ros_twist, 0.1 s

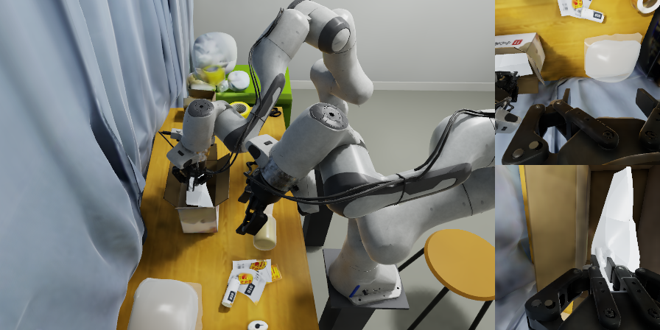R 531 71 169, 20 -1 -98, -98 -6 -20, 15. L 347 355 401, 47 1 -88, 1 100 2, 88. Camera 319 837 1084, 2 -69 -72, -100 -3 0

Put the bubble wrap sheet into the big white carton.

right_twist: {linear: {x: 0.030, y: 0.003, z: -0.102}, angular: {x: -0.02, y: -0.14, z: 0.00}}
right_gripper: {position: 0.000}
left_twist: {linear: {x: 0.000, y: 0.000, z: 0.000}, angular: {x: 0.00, y: 0.00, z: 0.00}}
left_gripper: {position: 0.088}
